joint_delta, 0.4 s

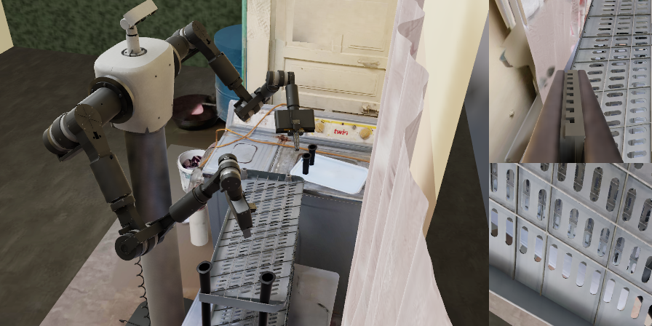R joints -52 70 79 -102 43 125 -13, 525 -300 615, 9 19 -98, 64 -76 -9, 79. L joints -128 -86 133 -106 -43 73 7, 603 61 719, 33 -75 -58, -91 -41 1, 0. Camera 963 -1469 1715, -29 77 -56, 94 35 0

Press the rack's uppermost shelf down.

R496292610464635568505501 L501502500497502503497500
